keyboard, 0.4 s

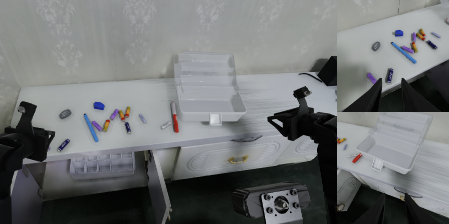R 387 506 474, -43 57 70, 85 0 53, 29. L -268 554 392, 17 56 81, 98 1 -21, 29. Base. Camera 1022, 9 73 67, 99 -12 0

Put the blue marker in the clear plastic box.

B 20 -1 0.0
